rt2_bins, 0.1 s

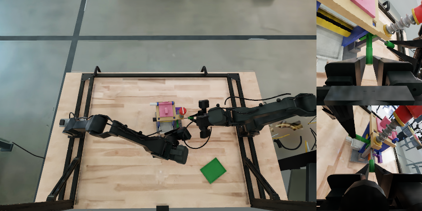R 48 -157 111, 30 73 -62, 87 6 50, 13. L -12 -78 110, 74 -45 -50, 5 -70 71, 12. Camera -302 28 1027, 42 -1 -91, 0 -100 1

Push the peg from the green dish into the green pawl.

0 128 129 128 128 128 128 255 128 128 128 128 128 128 255
